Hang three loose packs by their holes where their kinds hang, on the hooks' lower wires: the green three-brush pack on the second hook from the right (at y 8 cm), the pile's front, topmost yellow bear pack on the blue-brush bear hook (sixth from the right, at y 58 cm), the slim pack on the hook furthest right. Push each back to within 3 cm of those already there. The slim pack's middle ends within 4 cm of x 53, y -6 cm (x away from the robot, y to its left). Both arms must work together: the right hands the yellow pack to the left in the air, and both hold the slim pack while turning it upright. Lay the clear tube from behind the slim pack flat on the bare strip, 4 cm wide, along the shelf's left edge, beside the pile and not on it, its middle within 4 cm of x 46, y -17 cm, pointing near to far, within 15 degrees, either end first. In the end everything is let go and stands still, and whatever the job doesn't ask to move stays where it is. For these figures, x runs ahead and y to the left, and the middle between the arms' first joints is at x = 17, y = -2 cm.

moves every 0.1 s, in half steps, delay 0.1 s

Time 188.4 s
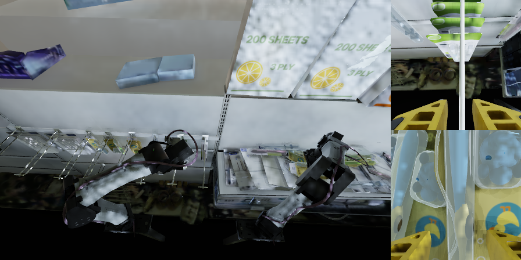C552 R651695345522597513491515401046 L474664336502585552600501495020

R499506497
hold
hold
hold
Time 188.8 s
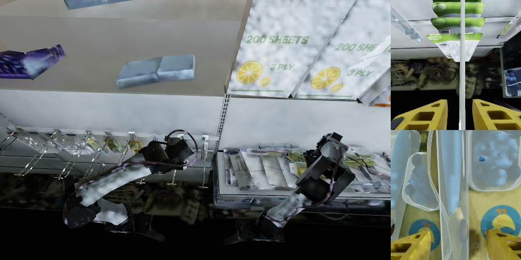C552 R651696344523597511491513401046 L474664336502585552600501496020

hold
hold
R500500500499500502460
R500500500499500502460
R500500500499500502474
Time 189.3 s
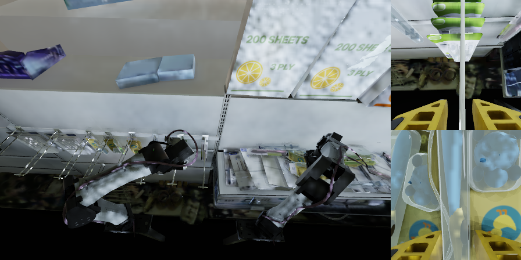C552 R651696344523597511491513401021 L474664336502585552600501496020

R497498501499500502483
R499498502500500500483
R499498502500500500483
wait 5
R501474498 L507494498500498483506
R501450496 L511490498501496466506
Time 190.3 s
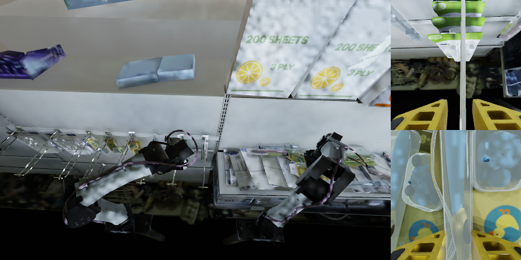C552 R651696344523597511491513401018 L474665336501585552600501496020

R492430499504500499490 L518484498504494453511
R478422501505500498490 L525476502505494444507
R447432505510500495490 L531474507504494446511
R424434511515502493490 L535476508504494448507
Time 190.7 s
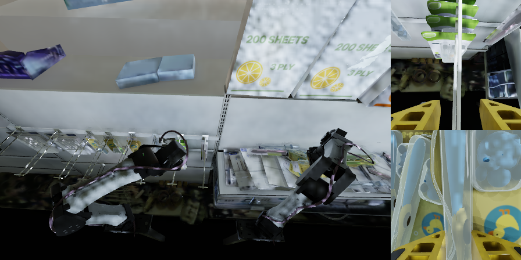C552 R651689345523597511491513401018 L474664335516583554598483498034

R414436516520502490490 L535478508502496454500
R416442517524506492490 L533478508503496456507
R423450515526508492490 L533474510503496456507
R424454517528508493490 L531472509503496456500
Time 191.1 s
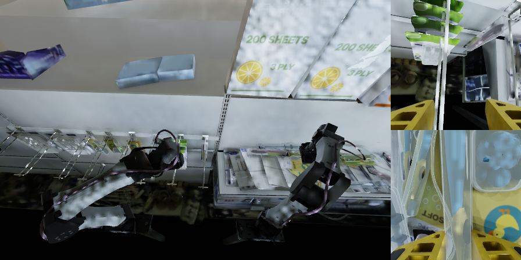C552 R637682347525595518493520402018 L477662335530578556593464501043

R445460517524508494490 L526474509502498465500
R446454519525506494490 L526472509504498465508
R444452520527506497490 L527472507505498463508
R428450519528506499490 L527472507503496461500
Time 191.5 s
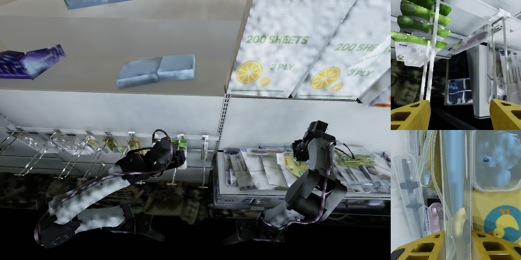C552 R627677350526593526492529405018 L479660336539572557587450503050

R441454515526504499490 L523472508503498467500
R442452513527504501490 L524466511504498465507
R440454515527504501490 L524464511503498463507
R428448517530502504490 L524462509504498459500
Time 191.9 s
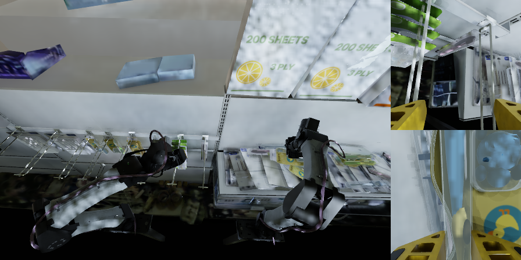C552 R618672352527590534492537407018 L481659337546566559580441504055

R439454516527500503490 L523464508504500465500
R442452513528502504490 L523462508505500463508
R438454514528500506490 L522458510505500463508
R424450516530498506490 L521458507504500459500
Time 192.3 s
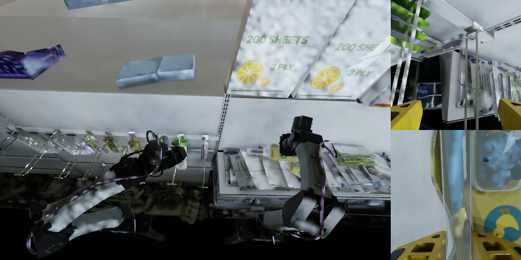C552 R607665355525586544491547412018 L482656338554558561570429506064

R440454515526498505490 L521458507504500465500
R442454513528498506490 L519456507505502463507
R440454515528498506490 L518452509505502462507
R426448516530496504490 L516452508506500460500
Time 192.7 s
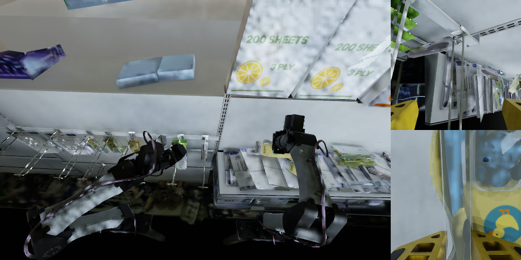C552 R596660357520583552493555417018 L483653338560550562560420507071

R442454513528498504490 L517454506506502466500
R447456513529498502490 L515450505506502464508
R442458513532498501490 L513448507507502462508
R430456518534496499490 L509448505507500458500
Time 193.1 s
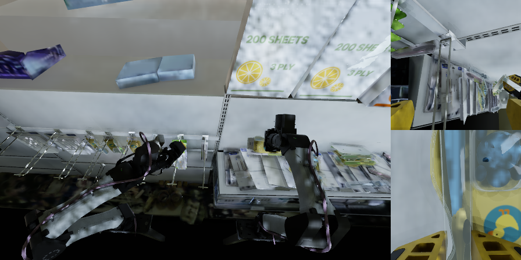C552 R586656359516578560495562421018 L484650339565542563550414507076

R443458516532498499490 L511450504506502464500
R448458515534500499490 L509448505506502464507
R443460516539502499490 L506444506507502462507
R430458518541498498490 L502444505508502458500
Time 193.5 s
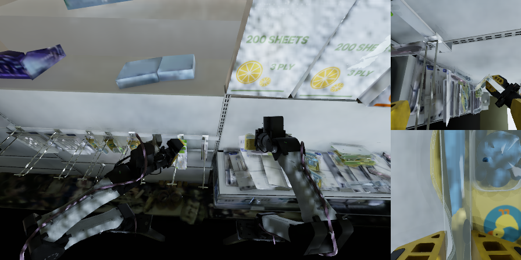C552 R574653361513572568499569428018 L484647340568533565537407507083

R446458515538500501490 L506450502508502465500
R450454514542502502490 L504448501509504463507
R444454510544502503490 L501444503507502462507
R427454508547500504490 L494442504508502458500
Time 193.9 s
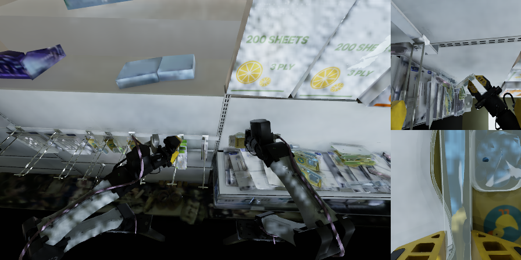C552 R561652363510562578504578438018 L483643341571521567522403508091

R446454508540502506490 L497446501508502465500
R451452506542504508490 L503454499509504474500
R447450500543504509490 L508462496509506482500
R432452493547502510490 L508468496507506487500
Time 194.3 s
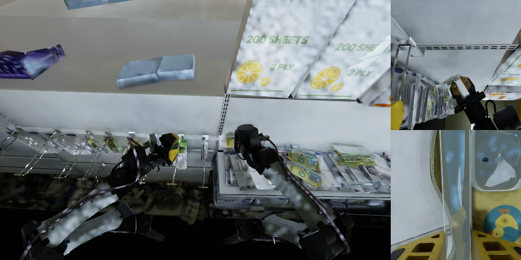C552 R551651363507552585507585448018 L481640342571513569511401507093

R447452494541502510490 L506472496506506489500
R454446492541504515490 L506476496507506492500
R451442489543504517490 L505478498506506494500
R436446482543500517490 L503484497504504495500
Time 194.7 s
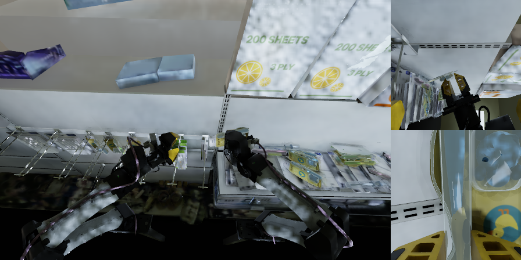C552 R538649361502538593508592462018 L482638342573509568507400506093

R448452484534500517490 L503490499
R451448489534502517490 L503496499
R446446489533500516490 L500498500
R439448487531498513490
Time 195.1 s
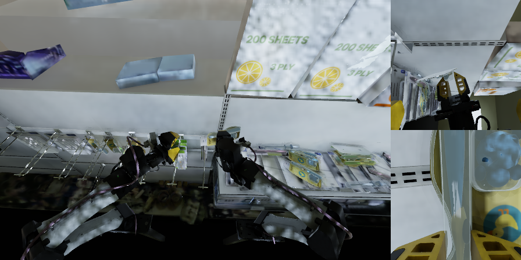C552 R528645359497526597504596474018 L482636342574506567505400504093

R450454486528496512490
R464452494524498511490
R471448498522498510490
R471450498518498509490
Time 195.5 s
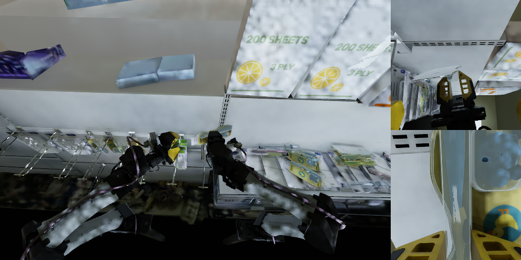C552 R517641357493515599502599485018 L482636342574506567505400504093

R471448498518496509490
R477444498518496509490
R484448498516496508490
R486452497514498507490
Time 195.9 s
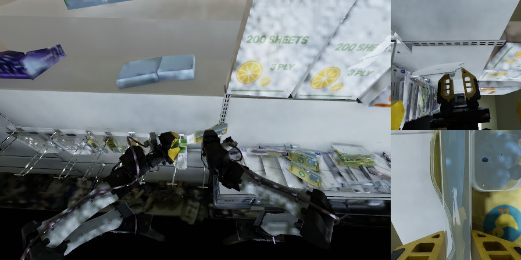C552 R512639358491511599502599489018 L482636342574506567505400504093

R486454497514498509490
R484456497512496508490
R486456497513496507490
R489460496513498507490
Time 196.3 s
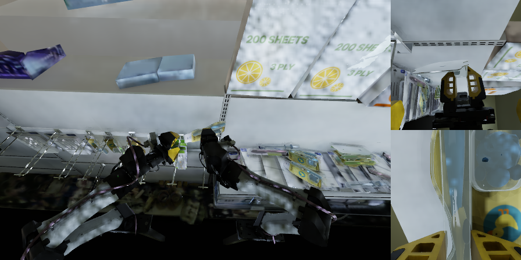C552 R510637358489509599501600491018 L482636342574506567505400504093

R493464495510498508490
R498466495510498508490
R502466494510498508490
R502466494510498508490
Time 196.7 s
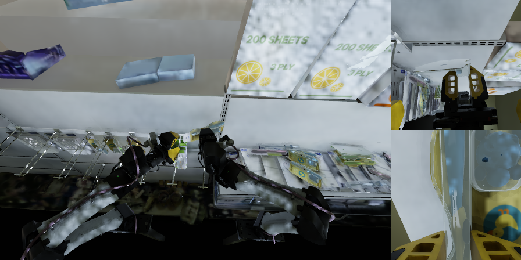C552 R508636358489508599502600492018 L482636342574506567505400504093

R502468494508498507490
R502472494506498506490
R502476494506498506490
R502480494505500504490
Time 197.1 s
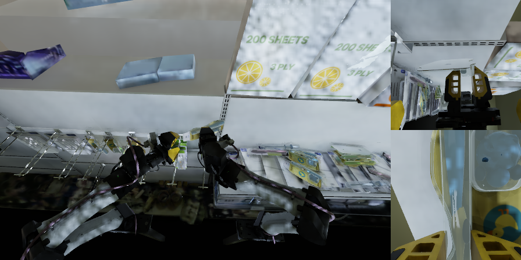C552 R508635358489506599501600494018 L482636342574506567505400504093

R501484496
R501492498
hold
hold
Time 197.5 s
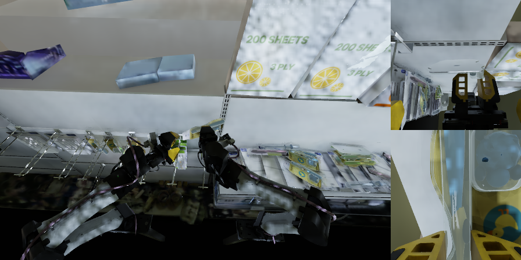C552 R508632358488504599498600496018 L482636342574507567505400504093

hold
hold
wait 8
L505502515
L511504529
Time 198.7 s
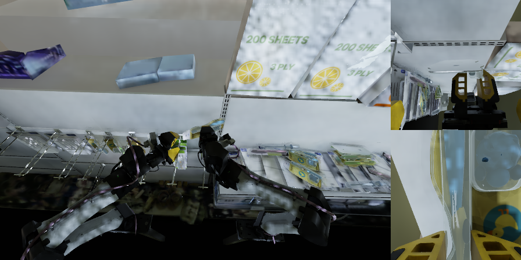C552 R508632358488504599499600496018 L482636342574507567505400504093

L518504540
L523500538
L518490521504506495500
L519484513507506492500
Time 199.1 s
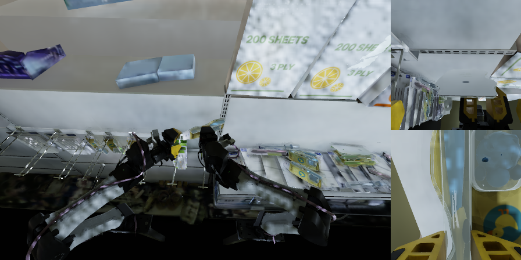C552 R508632358488504599499600496018 L484639348572510568507401508093

L519482511507504492500
L521486512506504494500
L518488509506504496500
L517488506506504496500
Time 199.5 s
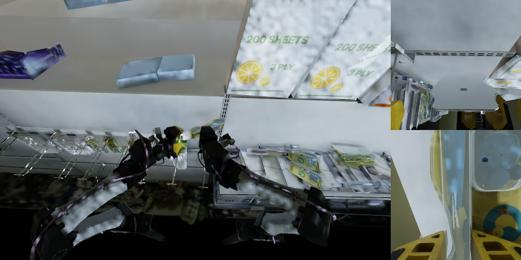C552 R508632358488504599499600496018 L486639351573509568506400507093

L519488507506504496500
L521488507503504497500
L520490509
L515490505
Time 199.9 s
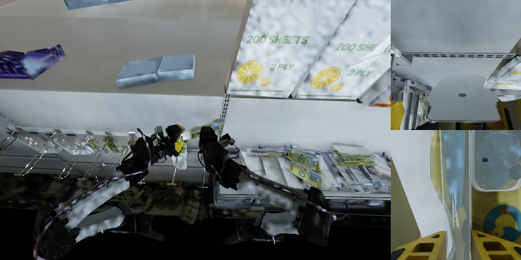C552 R508632358488504599499600496018 L487639353573508568505400506093

L510494501
L507494498
L508494496
L508494496
L508494496
L508496496
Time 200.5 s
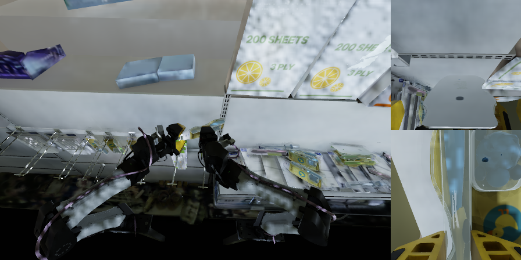C552 R508632358488504599499600496018 L488638353573508568505400506093

L507498498
L505502498
L503502499
hold
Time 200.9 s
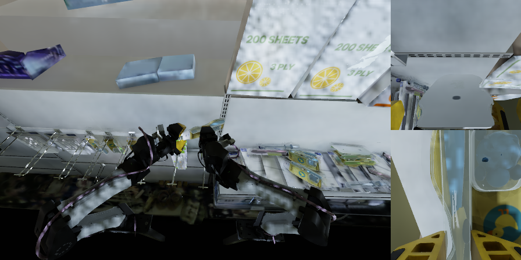C552 R508632358488504599499600496018 L489637353574506567504400505093

hold
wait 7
L500502500500500500460
L500504500500500500460
L500504500500500500470
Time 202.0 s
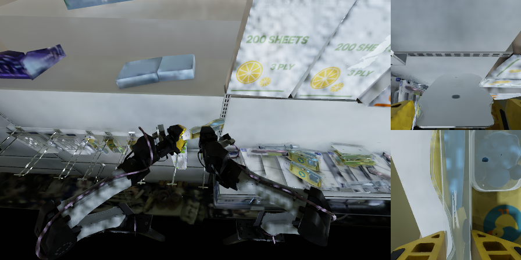C552 R508632358488504599498600496018 L489637353574506567504400505067

R500506500 L500500500502500501486
R500506500 L500500500502500501486
R500506500 L500500500502500501486
R500506500
R500506500
R500506500
R500506500
R500506500
R500506500
R500504500
R500504500
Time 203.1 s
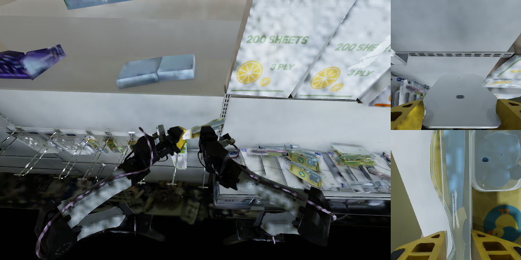C552 R508631358488503599498600496018 L489638353574507567504400505059

R500504500
R500504500
R500504500
R500504500
R500504500
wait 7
R500502500500500500525
R500502500500500500525
R500502500500500500520
R500492500
R500490500 L500502500495500496490
